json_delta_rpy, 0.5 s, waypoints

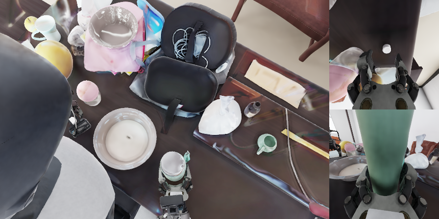R 244 -181 128, 76 61 22, 61 -79 6, 87. L 191 259 57, 1 -1 -100, -95 30 -1, 61. Camera 151 -205 1007, 27 17 -95, 55 -84 0

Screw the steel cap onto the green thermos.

{"right": {"position": {"x": 0.1, "y": 0.0, "z": -0.7}, "rotation": {"roll": 0.0, "pitch": -0.1, "yaw": 0.0}, "grip": 0.39}, "left": {"position": {"x": -4.2, "y": 6.4, "z": -5.0}, "rotation": {"roll": 0.5, "pitch": 0.6, "yaw": 0.7}, "grip": 0.50}}
